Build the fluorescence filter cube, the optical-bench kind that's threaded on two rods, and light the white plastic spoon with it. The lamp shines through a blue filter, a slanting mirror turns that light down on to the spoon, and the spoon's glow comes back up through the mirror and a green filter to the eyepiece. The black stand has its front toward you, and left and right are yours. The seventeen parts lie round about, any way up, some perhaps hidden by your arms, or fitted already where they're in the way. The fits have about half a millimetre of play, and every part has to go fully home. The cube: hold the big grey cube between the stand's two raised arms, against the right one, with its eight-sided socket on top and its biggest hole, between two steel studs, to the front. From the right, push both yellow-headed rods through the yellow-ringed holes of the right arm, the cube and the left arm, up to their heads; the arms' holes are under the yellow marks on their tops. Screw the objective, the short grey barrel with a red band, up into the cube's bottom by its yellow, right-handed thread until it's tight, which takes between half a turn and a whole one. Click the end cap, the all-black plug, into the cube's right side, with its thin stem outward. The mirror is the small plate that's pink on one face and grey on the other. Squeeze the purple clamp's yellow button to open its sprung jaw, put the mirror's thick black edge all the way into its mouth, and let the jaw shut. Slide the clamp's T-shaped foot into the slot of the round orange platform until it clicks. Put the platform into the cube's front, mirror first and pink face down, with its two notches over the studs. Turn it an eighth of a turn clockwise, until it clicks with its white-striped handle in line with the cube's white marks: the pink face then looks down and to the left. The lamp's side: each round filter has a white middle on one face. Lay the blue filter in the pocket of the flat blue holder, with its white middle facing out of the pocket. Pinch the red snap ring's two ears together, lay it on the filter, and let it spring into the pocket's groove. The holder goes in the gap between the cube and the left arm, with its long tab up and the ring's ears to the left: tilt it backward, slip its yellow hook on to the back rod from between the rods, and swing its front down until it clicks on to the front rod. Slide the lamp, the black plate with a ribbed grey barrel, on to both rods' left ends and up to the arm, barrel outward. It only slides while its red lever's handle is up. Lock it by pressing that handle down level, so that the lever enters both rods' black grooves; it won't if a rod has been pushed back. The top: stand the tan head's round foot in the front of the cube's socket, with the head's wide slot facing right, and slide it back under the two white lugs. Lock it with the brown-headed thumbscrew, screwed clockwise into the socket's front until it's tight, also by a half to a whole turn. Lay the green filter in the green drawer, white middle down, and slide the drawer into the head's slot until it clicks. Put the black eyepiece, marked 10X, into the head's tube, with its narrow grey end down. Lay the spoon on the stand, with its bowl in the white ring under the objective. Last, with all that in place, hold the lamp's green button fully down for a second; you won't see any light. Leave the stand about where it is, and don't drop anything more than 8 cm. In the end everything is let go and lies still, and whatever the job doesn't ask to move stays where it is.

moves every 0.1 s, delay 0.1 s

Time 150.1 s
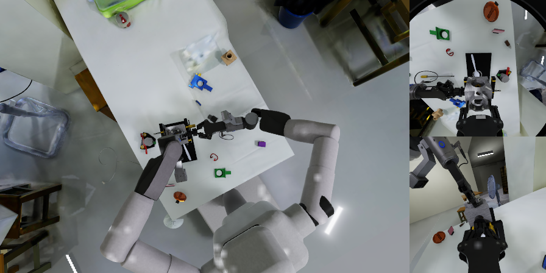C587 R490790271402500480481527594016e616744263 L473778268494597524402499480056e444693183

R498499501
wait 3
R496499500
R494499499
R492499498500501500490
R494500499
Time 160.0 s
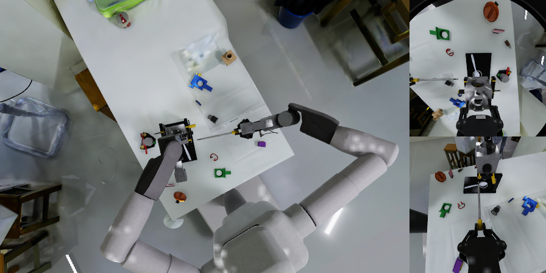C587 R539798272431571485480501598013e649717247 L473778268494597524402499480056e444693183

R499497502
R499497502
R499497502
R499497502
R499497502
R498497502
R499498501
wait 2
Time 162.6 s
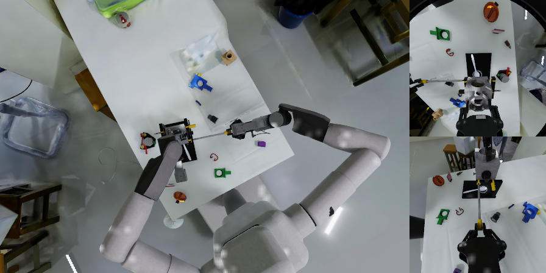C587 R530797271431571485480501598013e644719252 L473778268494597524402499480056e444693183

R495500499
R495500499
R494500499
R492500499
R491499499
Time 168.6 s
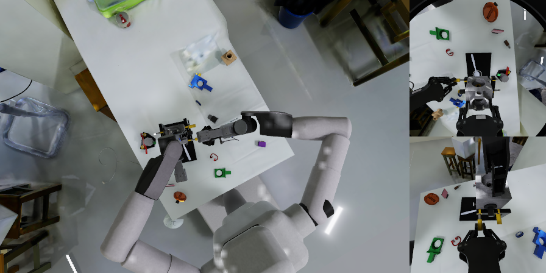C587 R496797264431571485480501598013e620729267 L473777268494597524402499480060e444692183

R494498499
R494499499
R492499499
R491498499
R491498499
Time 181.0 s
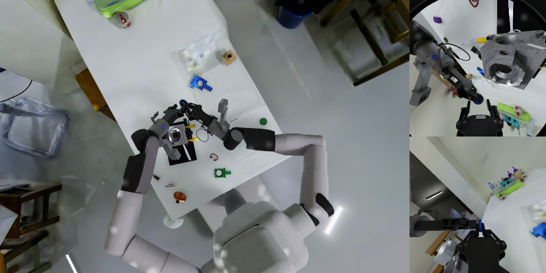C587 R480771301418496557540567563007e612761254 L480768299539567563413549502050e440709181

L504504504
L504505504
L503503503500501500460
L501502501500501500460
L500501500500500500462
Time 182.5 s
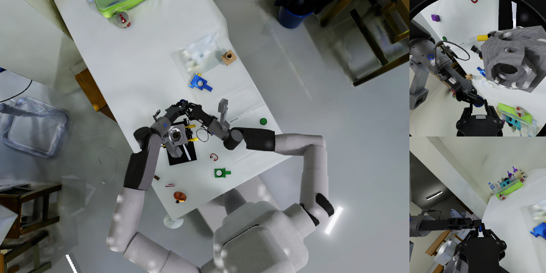C587 R480771301418496557540567563013e612761254 L482770301540567563413549502035e441710183

hold
hold
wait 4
R512501492500500499500
R525503484
R532506481500499497500
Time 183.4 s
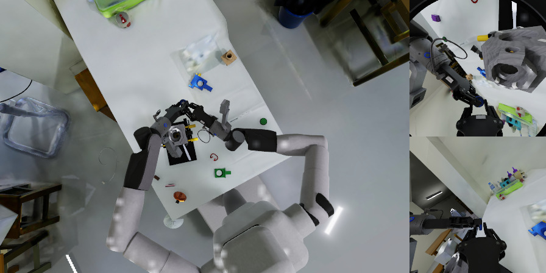C587 R483771299418496557540567563020e615759253 L482770301540567563413549503035e441710183

R531513488501497490500
R530518495502495484500
R531519500503495482500
R530517501504495483500
R529516502504495483516
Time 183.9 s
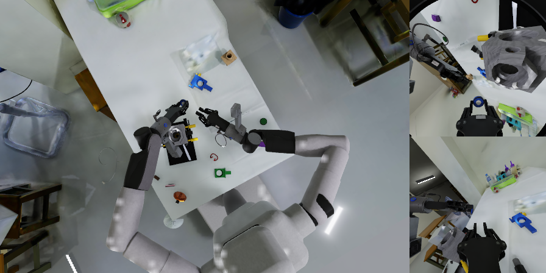C587 R498779294415513551549555567020e631748253 L482770301540567563413549503035e441710183

R529517502503495482516
R526517507503495483511
R524519512504495483500
R519522519504495483500
R514523525503496484500
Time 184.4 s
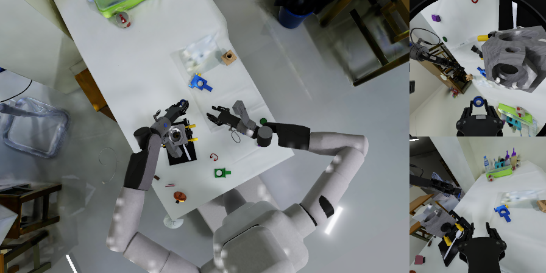C587 R511790296418538543556535575036e639737253 L482770301540567563413549503035e441710183

R508514521502497490500
R505514522503497491500
R504520525503496489500
R504519526502497490500
R503518527502497489500
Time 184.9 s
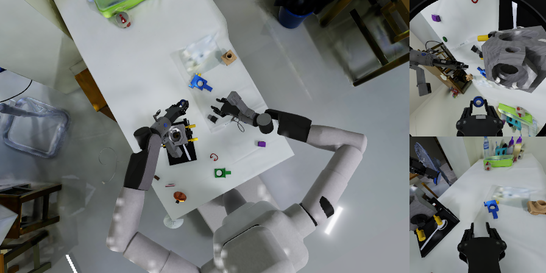C587 R516801307425553539556520580036e636737255 L482770301540567563413549503035e441710183

R504520526503497488500
R502517525503497490500
R501510515501498495500
R500507513501499496500
R501509513501499494500
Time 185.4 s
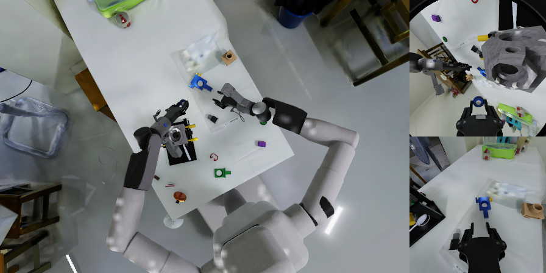C587 R518809317433564537554509583036e630739259 L482770301540567563413549503035e441710183

R501508513501499495500
R500506511501498496500
R501506509501499496500
R500504508501499497500
R500504507
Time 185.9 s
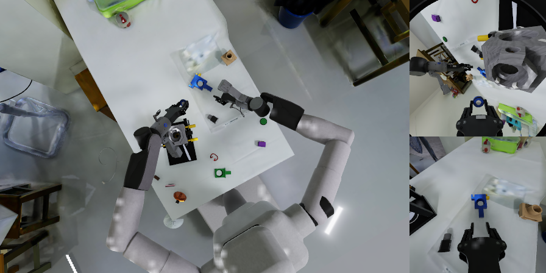C587 R519814321437569536553503585036e627740260 L482770301540567563413549503035e441710183

R500504507501499498500
R500504506501499497500
R499502505
R499500503
R499500502
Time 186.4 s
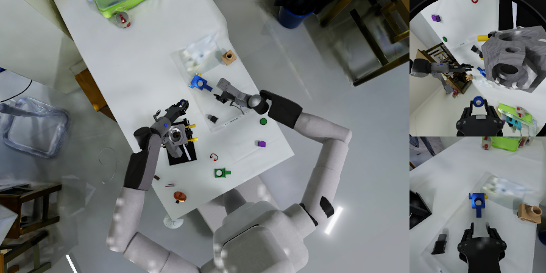C587 R519816324439571536552501585036e624740261 L482770301540567563413549503035e441710183

hold
hold
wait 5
R493507504
R487513506
R485515505
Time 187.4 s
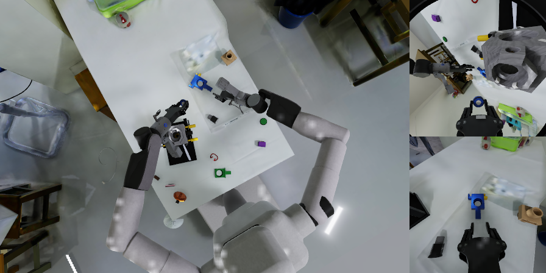C587 R517817325440571536552500585036e622741262 L482770301540567563413549503035e441710183

R488512505
R492508504
R493506503
R494505503
R495505503
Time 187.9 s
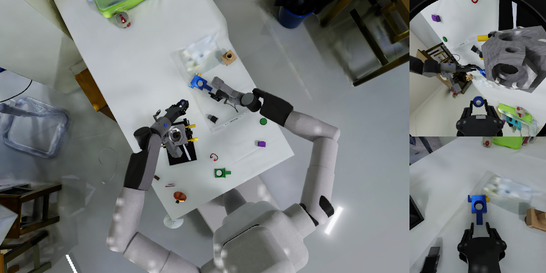C587 R513822327439571536552500586036e616745263 L482770301540567563413549503035e441710183

R495505503
R495505503
R495505502
R497504502
R498502501501500500464
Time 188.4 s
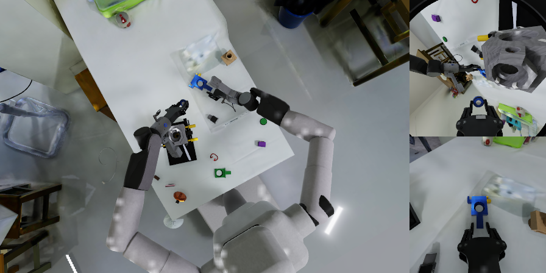C587 R510825328439571536552501586036e613746264 L482770301540567563413549503035e441710183

R500500501501500500464
R500500500500500500477
R500500500500500500481
R500500500500500500481
R500500500500500500481
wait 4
R501486496500499500490
R502471492500498500490
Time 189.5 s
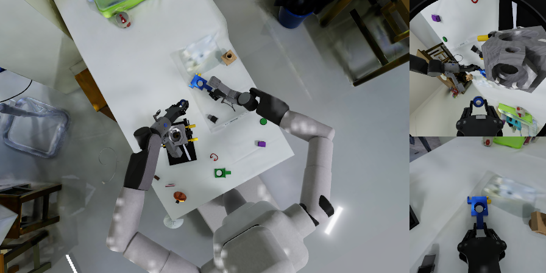C587 R510825328439571536551500586020e613746264 L482770301540567563413549503035e441710183

R503461493500497501490
R502473498
R504485487501495501490 L498497485497503503490
R507491471500490500490 L496494470495507507490
R511492465500488500490 L494490466495508508490
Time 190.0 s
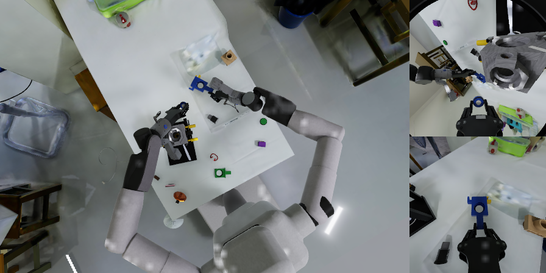C587 R511813322436570531545500590020e620741264 L482770297540570559412547504035e440709182

R509496478500493500490 L497492479497504505490
R508497478500493499490 L497493479497504505490
R509495470500490500490 L497493470495507506490
R511493465500488500490 L494490466495507507490
R509497478500493500490 L497492479497504504490
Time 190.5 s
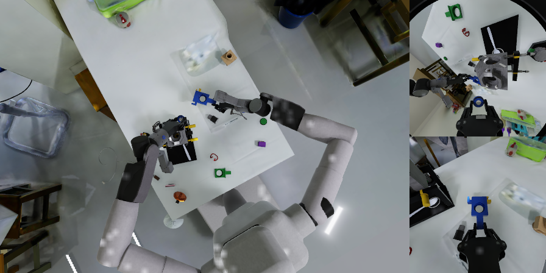C587 R515810307432570520528500596020e628736261 L479766282537579549408537510035e437702175

R507497477500493500490 L497493479497505505490
R508496469500490500490 L496494470495507507490
R510495464499488500490 L495490466495507507490
R507497478499493499490 L497493479497505505490
R503499478500494500490 L497497479497505505490e502481491
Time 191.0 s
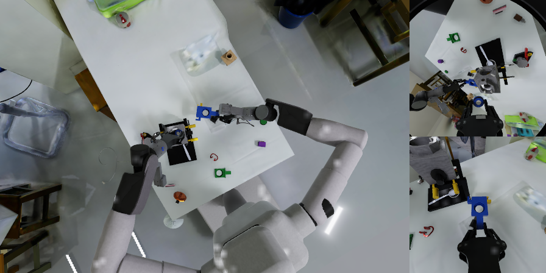C587 R519808293430571508511501599020e634732258 L477763268533586539406528517035e435696168

R500498468501491500490 L497501470495506506490e502478488
R501499461500489500490 L494501465494507508490
R501500475499493500490 L496500478497505505490
R498502477499494500490 L498507480497504504490
R494504470500492500490 L497516474496505505490e503486492
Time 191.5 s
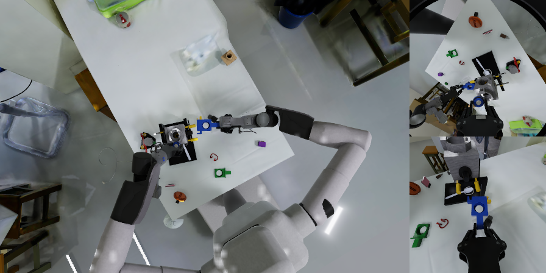C587 R519807280429571498498500600020e637730257 L475764255527592529405520525035e435690163

R491504461499490500490 L497520469495507506490e504483492
R493502473499494500490 L496511480497504505490
R493503475499495500490 L498513482497504504490
R491505469500493500490 L497520477496505505490
R489506461499491500490 L498525471495506505490e504490497
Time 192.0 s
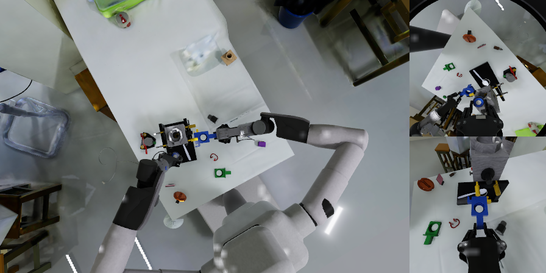C587 R515809267430571490485500599020e635732258 L473772244520596521406513532035e436686160

R493504475499494500490 L499516482497503503490e506486500
R493504476500495500490 L497515482496503504490
R491505469500493500490 L497520477496505505490
R489506460499491500490 L498525471495506505490
R494504475499494500490 L500516482497504503490
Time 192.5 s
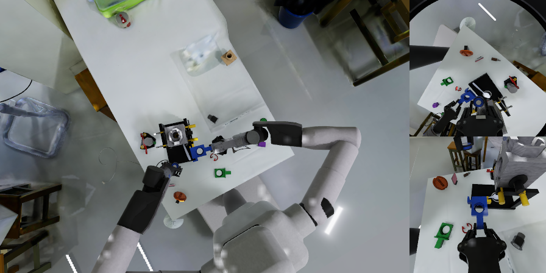C587 R511811252432571481473500596020e631735259 L472782233513598513408507539035e437683159

R493504475499494500490 L499516482497504503490
R491505469500493500490e490514500 L497520477496505505490
R490506464499492500490e488516500 L499524473495505505490
R493503474498494501490 L500516481497503503490
R494503480499496500490 L500513484497503502490
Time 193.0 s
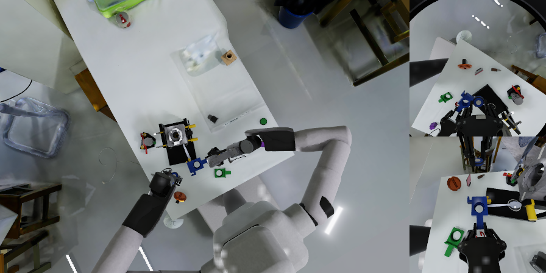C587 R507814238435571473462500592020e626741260 L470791222506600506411503546035e436685159

R495504481500496500490 L499513486497503502490
R495503480500496500490 L500513486497503502490
R496502484499496500490 L500510489498502502490
R496501487499497500490 L500508491499502502490
R497502490 L501507492
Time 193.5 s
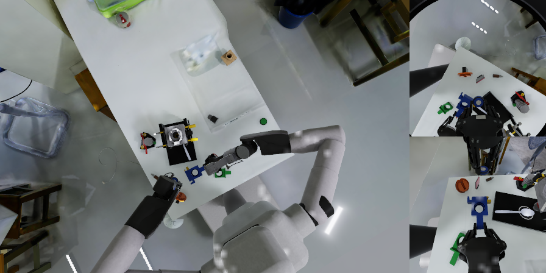C587 R504815230437571468455501589020e623743261 L469797216502600502413501550035e436687159

R497502492500498500490 L501506493499501501490
R498501492 L500505494498501501490
R498501492 L501505493e497507499
R498501493500499500490 L501505493499502500490e496508498
R499501493 L502504496
